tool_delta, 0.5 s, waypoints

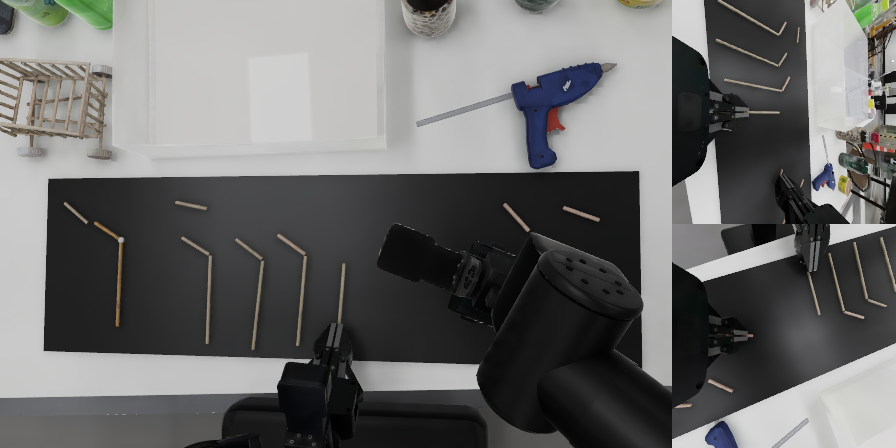R 26 838 -20, -19 98 8, 37 0 93, 3. L -134 841 -99, 6 71 71, 100 0 -8, 3. Camera 862, -16 99 5, 99 16 0

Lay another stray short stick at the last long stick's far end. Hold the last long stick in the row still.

R572488494497500511497 L499501499500499500497
